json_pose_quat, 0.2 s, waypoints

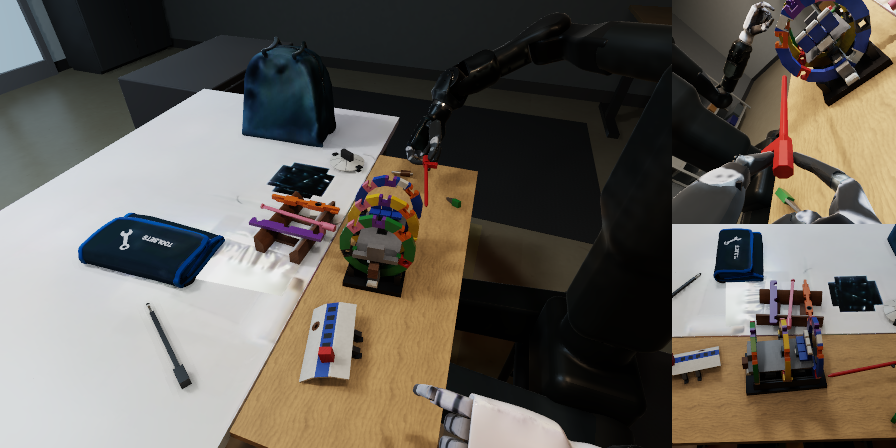R 409 -225 96, -37 90 -21, 70 13 -71, 14, tips 9 94 175, 10 130 186, -6 89 119, -24 94 123, -44 99 121. L 299 366 146, 79 -36 -49, 61 39 69, 24, tips -13 103 175, -12 150 179, 3 103 116, 23 104 115, 41 111 118. Camera 312 608 570, 28 -72 -63, -93 -36 0
{"right": {"position": [0.409, -0.225, 0.096], "rotation": [0.618, -0.651, -0.425, -0.116], "gripper": 0.014, "thumb": [0.009, 0.094, 0.175], "index": [0.010, 0.130, 0.186], "middle": [-0.006, 0.089, 0.119], "ring": [-0.024, 0.094, 0.123], "little": [-0.044, 0.099, 0.121]}, "left": {"position": [0.299, 0.366, 0.146], "rotation": [0.489, 0.538, 0.676, 0.123], "gripper": 0.024, "thumb": [-0.013, 0.103, 0.175], "index": [-0.012, 0.150, 0.179], "middle": [0.003, 0.103, 0.116], "ring": [0.023, 0.104, 0.115], "little": [0.041, 0.111, 0.118]}}

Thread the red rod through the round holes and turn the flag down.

{"right": {"position": [0.413, -0.233, 0.086], "rotation": [0.623, -0.658, -0.399, -0.141], "gripper": 0.000}, "left": {"rotation": [0.488, 0.539, 0.676, 0.122], "gripper": 0.028}}
